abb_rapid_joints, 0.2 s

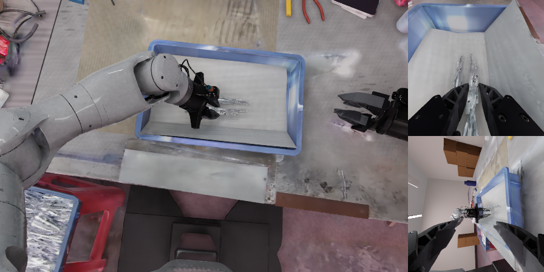R joints -42 -23 2 -59 108 47 69, 404 -289 199, 31 92 -23, -4 -23 -97, 78. L joints 38 -60 -5 -70 -25 17 -41, 417 -11 37, 2 -59 -81, -100 -2 0, 19. Camera 150 16 850, 23 0 -97, 10 -99 2
T_ROB_R: MoveAbsJ [-42.2,-23.2,2.5,-58.7,107.6,46.5,68.5], vmax, fine, tool0;
T_ROB_R: g_MoveTo 78.2;
T_ROB_L: MoveAbsJ [38.0,-60.5,-5.2,-70.1,-24.9,16.9,-41.2], vmax, fine, tool0;
T_ROB_L: g_MoveTo 18.6;

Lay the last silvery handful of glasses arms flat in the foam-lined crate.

T_ROB_R: g_MoveTo 78.8;
T_ROB_L: MoveAbsJ [37.7,-61.9,-4.6,-68.2,-23.4,16.4,-42.6], vmax, fine, tool0;
T_ROB_L: g_MoveTo 0.0;
